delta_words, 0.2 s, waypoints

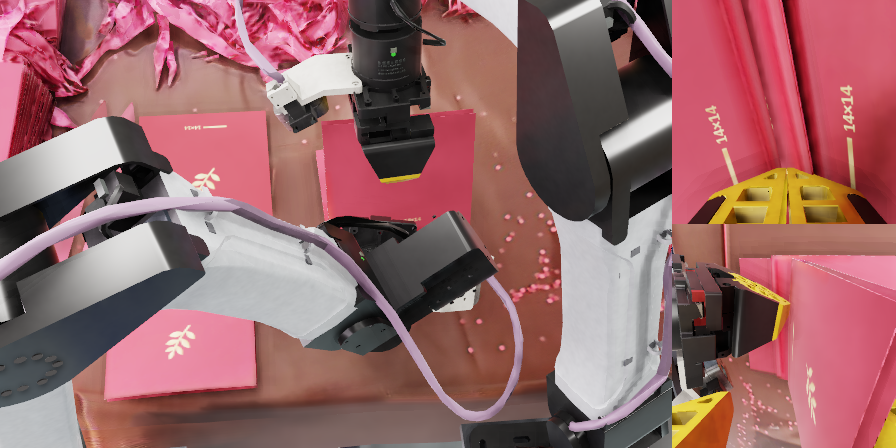R 41 593 397, 5 96 -29, -14 29 95, 60. L 34 703 352, 5 72 69, -8 70 -71, 0. Camera 724, -1 88 47, 100 1 0

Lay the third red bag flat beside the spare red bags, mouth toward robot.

R close 42 L tipaway 0
